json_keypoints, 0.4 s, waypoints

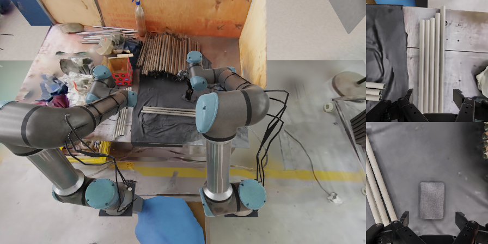R 616 -77 51, 0 0 -100, 91 -40 0, 87. L 515 358 58, 0 0 -100, 0 100 0, 76. Camera -108 -29 1061, 46 1 -89, 0 -100 -1
{"right": {"points": [616.8, -77.3, 171.0, 567.2, -55.3, 51.2, 665.4, -98.6, 50.7]}, "left": {"points": [515.3, 357.5, 178.5, 514.9, 406.1, 58.7, 515.3, 309.8, 58.3]}}

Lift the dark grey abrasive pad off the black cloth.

{"right": {"points": [616.7, -77.5, 170.8, 567.2, -55.4, 51.1, 665.5, -98.8, 50.6]}, "left": {"points": [515.3, 357.5, 184.0, 514.8, 406.1, 64.2, 515.3, 309.9, 63.8]}}
